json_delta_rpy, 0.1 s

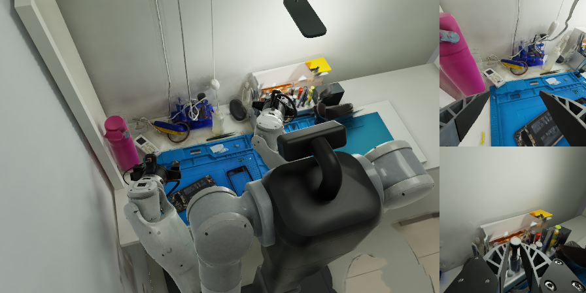R 484 -155 212, 80 -49 -34, -53 -85 0, 15. L 355 287 177, 77 -25 -58, -28 -96 5, 80. Camera -252 271 1168, 52 -15 -84, -28 -96 0

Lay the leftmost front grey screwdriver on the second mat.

{"right": {"position": {"x": -4.1, "y": 1.5, "z": 5.2}, "grip": 0.00}}
